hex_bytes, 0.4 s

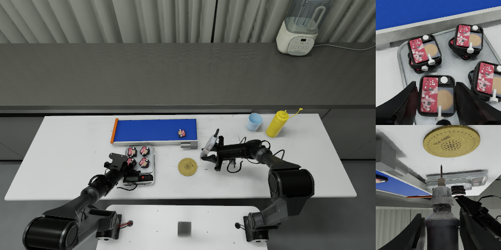R 71 803 400, -84 52 16, -19 0 -98, 33. L -271 857 384, 16 68 71, 97 4 -26, 36. Camera 933, 0 82 57, 100 0 0

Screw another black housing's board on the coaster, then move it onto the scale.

800800800800800800EB57D680881F7FD7BD7FB813
